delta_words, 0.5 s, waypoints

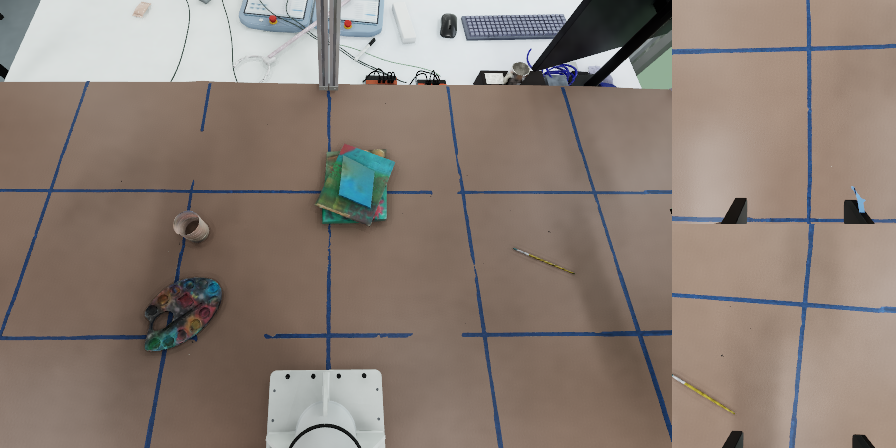R 786 613 252, -4 100 -1, 100 4 8, 87. L -845 595 184, -2 100 -5, 100 2 -2, 88. Camera 829, 2 94 34, 100 -2 0

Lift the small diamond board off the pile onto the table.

L right 67 down 25 away 98 tipnear 1 cw 2 tipleft 3
